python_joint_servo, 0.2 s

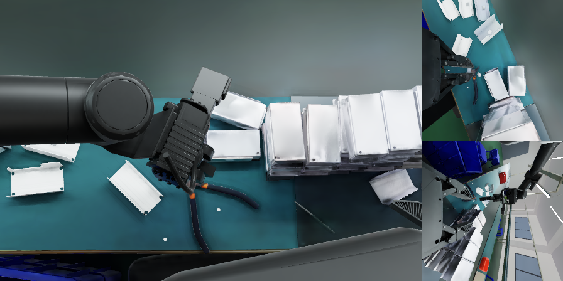R joints 36 -95 58 -118 -5 -56 -45, 149 -213 191, 68 68 -26, 71 -71 0, 70. L joints -85 32 -116 -115 146 27 64, 272 60 65, -1 0 -100, -47 -88 1, 17. Camera 148 35 836, 22 -2 -97, -11 -99 0
right.servo_j([0.631, -1.650, 1.010, -2.060, -0.080, -0.982, -0.785])
right.gripper.move(0.070)
left.servo_j([-1.490, 0.565, -2.027, -2.014, 2.552, 0.473, 1.116])
left.gripper.move(0.017)

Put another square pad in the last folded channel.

left.servo_j([-1.527, 0.632, -2.061, -2.037, 2.458, 0.607, 1.041])
left.gripper.move(0.002)
